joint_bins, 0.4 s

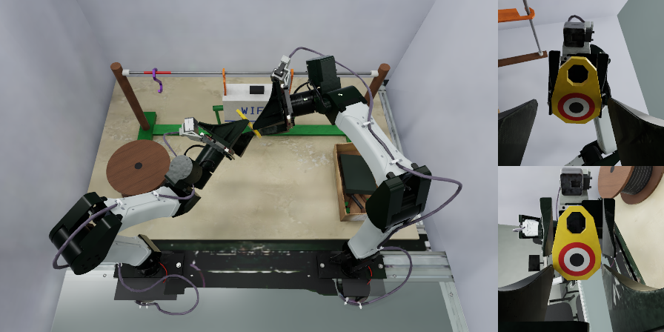R joints 22 97 95 -40 -69 32, 281 -18 332, -9 97 -23, 32 -19 -93, 59. L joints -44 76 30 66 -7 -85, 283 14 322, 76 -55 34, -30 16 94, 87. Camera -171 11 957, 48 -1 -88, 0 -100 1

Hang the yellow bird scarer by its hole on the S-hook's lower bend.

128 128 128 128 128 127 52 128 128 128 128 128 128 253
